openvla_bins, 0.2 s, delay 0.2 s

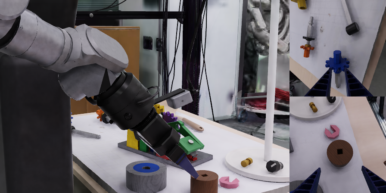R 85 144 864, 66 64 39, 35 19 -92, 76. L -292 22 1343, 62 74 27, -60 67 -44, 25. Camera 385, 0 -98 -21

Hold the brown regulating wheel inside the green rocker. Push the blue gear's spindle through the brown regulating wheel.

128 128 128 128 128 128 187 128 128 128 128 128 128 65
